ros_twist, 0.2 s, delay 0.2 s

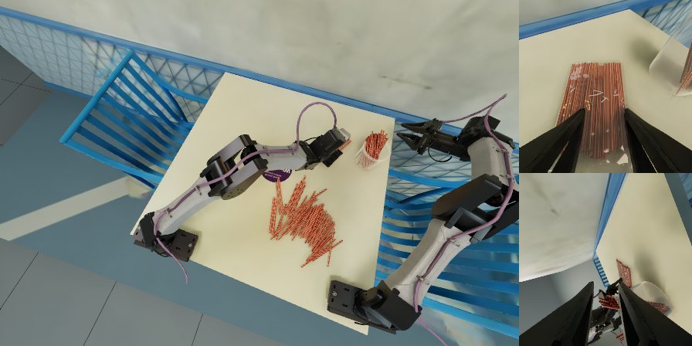R 573 -356 109, 42 83 -36, -40 -19 -90, 32. L 484 -145 19, 65 -42 -63, -54 -84 1, 50. Camera 40 12 699, 36 11 -93, 29 -96 0

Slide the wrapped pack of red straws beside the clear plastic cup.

right_twist: {linear: {x: 0.000, y: 0.000, z: 0.000}, angular: {x: 0.00, y: 0.00, z: 0.00}}
right_gripper: {position: 0.032}
left_twist: {linear: {x: 0.020, y: -0.017, z: 0.117}, angular: {x: 0.03, y: 0.00, z: -0.01}}
left_gripper: {position: 0.050}
